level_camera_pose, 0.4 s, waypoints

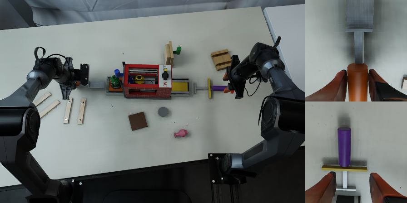R 308 771 342, -14 99 1, -2 0 -100, 35. L -303 832 370, 1 98 19, -2 19 -98, 23. Camera 869, 2 94 33, 100 -2 0
R577693336486599501498500400035 L424708342501598519498519402023

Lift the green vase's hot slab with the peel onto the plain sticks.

L424710342501598520498520402011
